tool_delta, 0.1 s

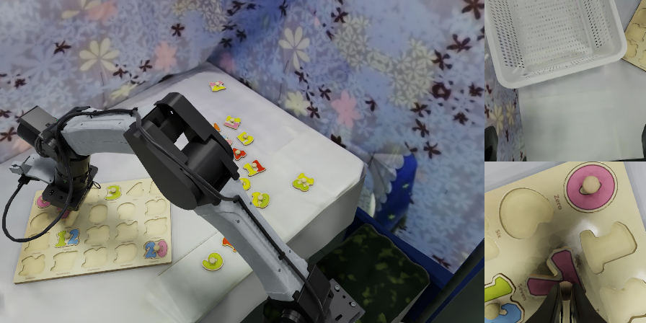R -361 666 490, -37 93 6, 18 1 98, 9. L -455 394 154, -30 88 38, 79 0 61, 98. Camera 707, 0 74 67, 100 0 0

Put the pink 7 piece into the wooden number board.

R494498504501498500491 L500500500500500500500
